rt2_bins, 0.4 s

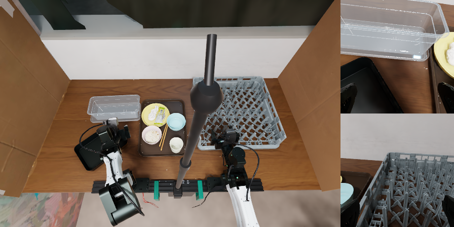R 241 -223 197, 99 12 -7, 12 -99 5, 91. L 287 327 135, 83 4 -56, 12 -99 10, 91. Camera -140 43 1006, 51 0 -86, -1 -100 0

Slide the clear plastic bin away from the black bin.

0 128 128 128 128 128 128 0 143 147 117 130 159 126 0
